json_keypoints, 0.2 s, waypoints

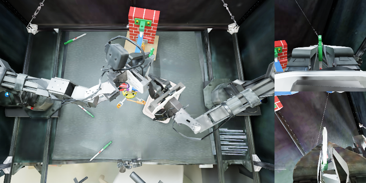R 15 -59 338, 76 63 -15, -54 74 39, 6. L 60 -57 408, 65 -74 -15, -70 -67 26, 7. Camera -165 -10 877, 23 -1 -97, -1 -100 1
{"right": {"points": [-76.1, -135.0, 356.2, 22.3, -69.0, 333.2, 8.0, -49.5, 343.4]}, "left": {"points": [-18.2, 32.1, 425.8, 50.5, -66.2, 411.6, 69.6, -48.0, 404.5]}}

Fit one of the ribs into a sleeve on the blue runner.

{"right": {"points": [-75.0, -130.7, 351.5, 22.7, -63.3, 331.0, 11.8, -48.2, 338.3]}, "left": {"points": [-19.4, 33.7, 425.8, 51.0, -62.8, 410.6, 65.1, -49.7, 405.4]}}
